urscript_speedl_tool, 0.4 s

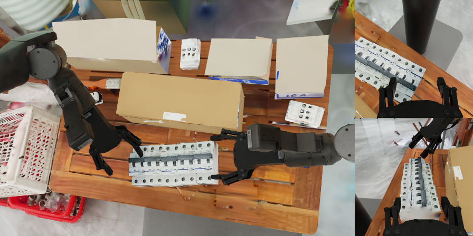R -129 762 118, -97 26 0, 0 -1 100, 71. L -330 759 117, 36 65 -67, -88 0 -47, 72. Camera 866, -26 93 25, 96 27 0

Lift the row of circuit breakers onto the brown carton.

speedl(in_tool([0.000, 0.000, 0.000, 0.00, 0.00, 0.00]), a=5) # right
rq_move(1) # right
speedl(in_tool([-0.003, 0.008, -0.001, 0.53, 0.27, -0.41]), a=5) # left
rq_move(0) # left
